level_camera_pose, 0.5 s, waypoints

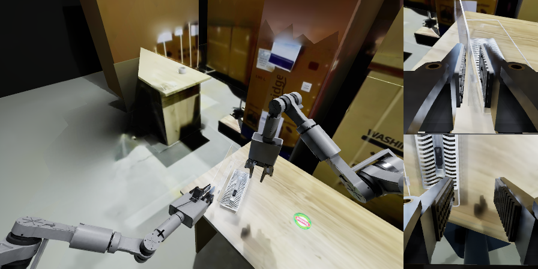R 221 618 485, 0 100 0, 91 0 -42, 36. L 37 677 465, 54 35 77, 83 -6 -56, 12. Base. Camera 838, 0 64 77, 100 0 0
R555654371500600500591500458036 L509669366554535577583494444012 B500500500

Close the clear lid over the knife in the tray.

L514669365559530575574517435014
